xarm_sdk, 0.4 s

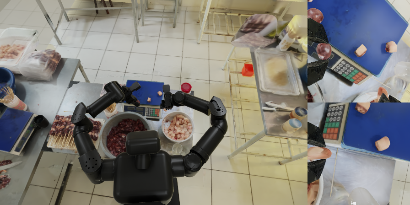R 513 -166 160, 32 2 -95, 4 -100 -1, 26. L 560 45 177, 18 -41 -89, -90 -43 1, 31. Camera -180 -44 1427, 51 -2 -86, -6 -100 -1
right.set_servo_cartesian([513.2, -166.3, 159.9, -179.5, -18.6, 2.1])
right.set_gripper_position(232)
left.set_servo_cartesian([560.3, 45.5, 177.2, 179.5, -26.5, -64.5])
left.set_gripper_position(277)

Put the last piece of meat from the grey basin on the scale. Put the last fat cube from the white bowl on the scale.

right.set_servo_cartesian([606.0, -113.6, 150.0, -179.9, -19.9, 13.7])
right.set_gripper_position(215)
left.set_servo_cartesian([612.1, 29.0, 143.3, 179.8, -27.0, -67.8])
left.set_gripper_position(263)
